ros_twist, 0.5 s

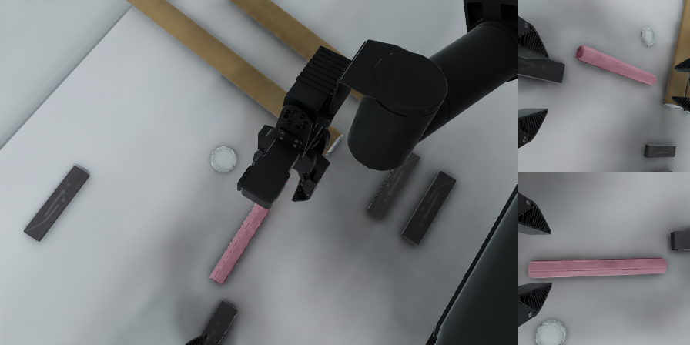R 308 -83 97, -3 20 -98, 99 15 0, 55. L 208 162 70, 25 -68 -69, -94 -34 0, 56. Camera 194 96 844, 19 -22 -96, -76 -66 0

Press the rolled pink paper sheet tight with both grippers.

finished: true
